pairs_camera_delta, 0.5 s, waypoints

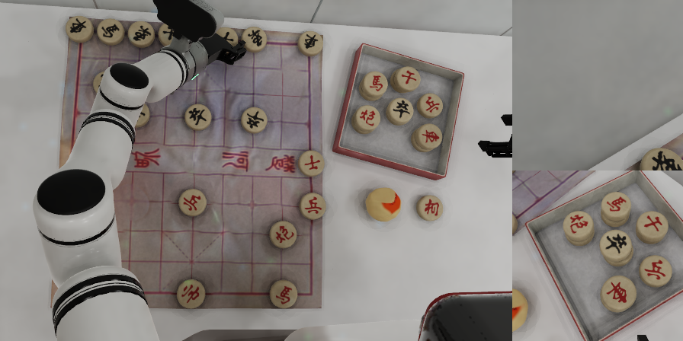R 399 -61 831, -37 -9 93, 69 -69 21, 57. L -54 -236 898, 30 -42 86, 82 57 -1, 53. Camera 870, 11 -17 -98

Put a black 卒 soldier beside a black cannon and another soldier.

R: position x=+0 y=+0 z=+0 rotation rx=+0.1 ry=+0.0 rz=+0.0 grip=+1 | L: position x=+2 y=-5 z=-25 grip=-1
